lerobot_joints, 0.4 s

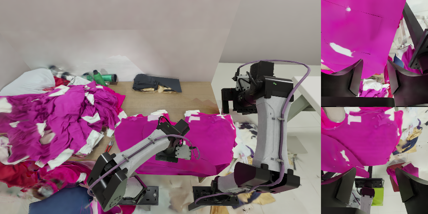R joints -12 85 111 -86 -6 -11, 276 -241 315, 50 -1 -87, 0 -100 0, 87. L joints -45 76 58 -68 -4 53, 171 78 114, 10 1 -100, -99 14 -9, 53. Camera -108 70 822, 63 1 -78, 1 -100 -1
{"right_j1.pos": -12.1, "right_j2.pos": 84.9, "right_j3.pos": 110.8, "right_j4.pos": -86.5, "right_j5.pos": -5.6, "right_j6.pos": -10.7, "right_grip.pos": 100, "left_j1.pos": -44.7, "left_j2.pos": 75.6, "left_j3.pos": 57.6, "left_j4.pos": -68.3, "left_j5.pos": -4.2, "left_j6.pos": 53.4, "left_grip.pos": 60}

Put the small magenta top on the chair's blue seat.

{"right_j1.pos": -12.1, "right_j2.pos": 84.9, "right_j3.pos": 110.8, "right_j4.pos": -86.5, "right_j5.pos": -5.6, "right_j6.pos": -10.7, "right_grip.pos": 100, "left_j1.pos": -46.5, "left_j2.pos": 75.6, "left_j3.pos": 53.8, "left_j4.pos": -66.4, "left_j5.pos": -2.4, "left_j6.pos": 53.0, "left_grip.pos": 61}
